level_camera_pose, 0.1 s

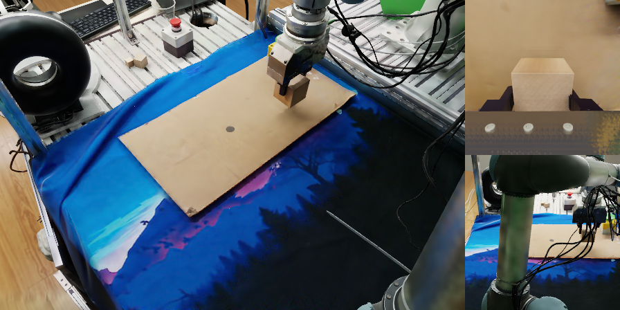R 161 537 631, 0 100 0, 75 0 66, 59. Camera 629, 2 79 61, 100 -2 0
R540634408500600500575500566059

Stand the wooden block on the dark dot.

R516635395500600500575500566018
